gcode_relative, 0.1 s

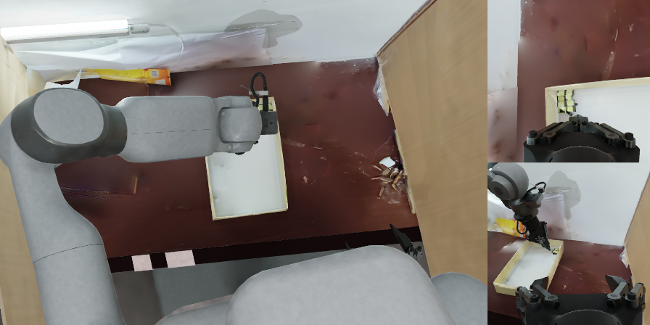R 125 -219 222, 85 13 -51, 14 -99 -2, 89. L 423 -79 42, 22 -23 -95, -95 17 -26, 0. Camera 123 16 1340, 16 -4 -99, -23 -97 0

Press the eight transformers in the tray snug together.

G4 P0
